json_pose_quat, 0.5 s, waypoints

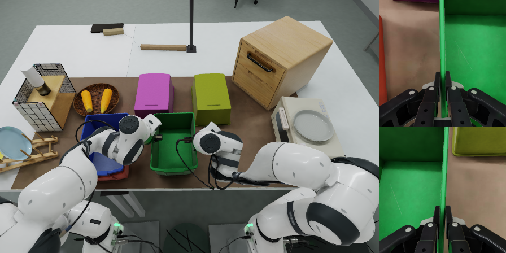R 371 -59 138, 54 13 -83, 8 -99 -10, 10. L 365 154 137, 36 -7 -93, 1 -100 8, 10. Camera -192 -17 1078, 56 -1 -83, -2 -100 0
{"right": {"position": [0.371, -0.059, 0.138], "rotation": [0.059, -0.956, -0.025, -0.285], "gripper": 0.010}, "left": {"position": [0.365, 0.154, 0.137], "rotation": [0.040, 0.982, 0.013, 0.182], "gripper": 0.010}}

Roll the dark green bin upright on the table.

{"right": {"position": [0.378, -0.062, 0.132], "rotation": [0.052, -0.956, -0.019, -0.287], "gripper": 0.030}, "left": {"position": [0.361, 0.149, 0.131], "rotation": [0.040, 0.983, 0.037, 0.176], "gripper": 0.030}}
